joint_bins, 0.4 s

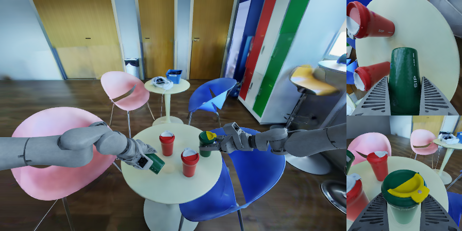R joints 49 -59 -148 -92 82 18 14, 619 -157 108, 53 64 -55, 77 -64 0, 92. L joints -23 75 102 -138 25 29 -46, 509 146 105, 48 -23 -85, -63 59 -51, 84. Base. Camera 48 25 662, 84 0 -54, 0 -100 0

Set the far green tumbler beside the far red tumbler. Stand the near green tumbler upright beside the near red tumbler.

122 143 135 145 131 128 146 173 139 130 147 116 201 125 137 155 128 128 128
